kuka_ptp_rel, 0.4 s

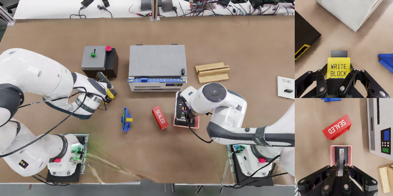R joints 52 -12 14 -157 1 148 -18, 165 -165 139, 2 2 -100, 99 -13 2, 12. L joints -38 13 -7 -153 -98 180 102, 316 317 23, 15 -18 -97, -77 -64 0, 72. Camera -14 35 938, 32 2 -95, 0 -100 -2

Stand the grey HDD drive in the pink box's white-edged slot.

R: PTP_REL {A1 -0.07, A2 -0.01, A3 0.14, A4 -0.12, A5 0.25, A6 0.25, A7 -0.07}
R: GRIP(0.0)
L: PTP_REL {A1 0.03, A2 0.63, A3 0.00, A4 0.64, A5 -2.37, A6 0.08, A7 2.44}
L: GRIP(31.8)
